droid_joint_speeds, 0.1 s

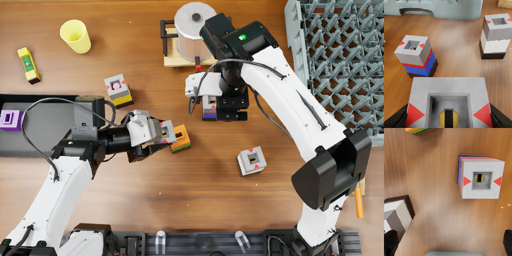R joints 29 114 110 -85 -1 -62, 326 -57 183, -1 4 -100, 100 1 -1, 91. L joints -2 73 37 -22 56 58, 255 95 156, 25 -85 -47, -97 -24 -8, 52. Camera 33 24 898, 30 0 -95, -1 -100 -1

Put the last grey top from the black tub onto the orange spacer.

[0.00, 0.00, 0.00, 0.00, 0.00, 0.00, 0.02, -0.31, 0.13, -0.03, 0.55, -0.23, -0.47, 0.55]
